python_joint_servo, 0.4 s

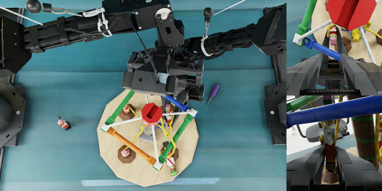R joints -26 36 19 -99 -100 49, -33 -64 119, -97 23 5, 21 94 -25, 12. L joints 11 30 -36 -28 95 112, 3 -48 230, -45 -10 -89, 21 95 -22, 25. Camera -160 12 775, 28 -1 -96, 0 -100 1
right.servo_j([-0.445, 0.632, 0.337, -1.735, -1.743, 0.848])
right.gripper.move(0.012)
left.servo_j([0.191, 0.520, -0.636, -0.481, 1.650, 1.950])
left.gripper.move(0.025)

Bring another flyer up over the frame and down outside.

right.servo_j([-0.446, 0.581, 0.343, -1.719, -1.747, 0.879])
right.gripper.move(0.000)
left.servo_j([0.192, 0.513, -0.639, -0.496, 1.655, 1.960])
left.gripper.move(0.024)
